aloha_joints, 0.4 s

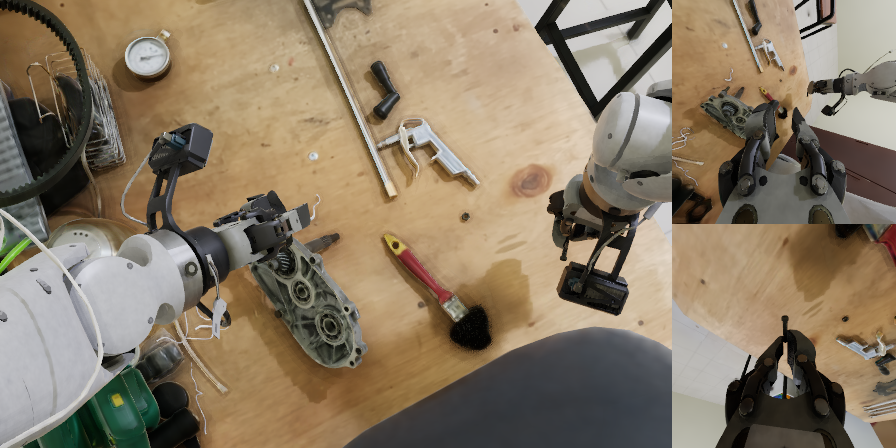R joints 46 -34 -80 -113 -92 -39 -8, 284 -336 81, -7 9 -99, 69 73 2, 4. L joints -43 -78 67 -105 -81 -28 -3, 406 -26 240, 16 -78 -61, -32 -62 72, 17. Camera 194 28 1017, 23 -11 -97, -44 -90 0
[-0.743, -1.357, 1.165, -1.831, -1.416, -0.493, -0.060, 0.14, 0.806, -0.602, -1.405, -1.973, -1.610, -0.672, -0.147, 0.04]

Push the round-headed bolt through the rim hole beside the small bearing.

[-0.701, -1.354, 1.116, -1.921, -1.563, -0.434, 0.023, 0.13, 0.734, -0.707, -1.282, -1.897, -1.358, -0.684, -0.181, 0.00]
